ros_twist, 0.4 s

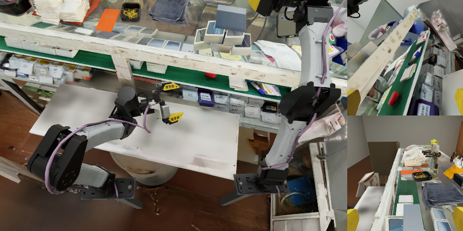R 474 -215 520, 26 97 2, 97 -26 1, 89. L 256 20 261, 17 -99 3, -69 -14 -71, 94. Camera -141 41 849, 50 0 -87, -3 -100 -1

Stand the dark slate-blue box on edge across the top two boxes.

right_twist: {linear: {x: -0.001, y: 0.000, z: 0.001}, angular: {x: 0.00, y: 0.00, z: -0.02}}
right_gripper: {position: 0.090}
left_twist: {linear: {x: 0.000, y: 0.000, z: 0.000}, angular: {x: 0.00, y: 0.00, z: 0.00}}
left_gripper: {position: 0.094}
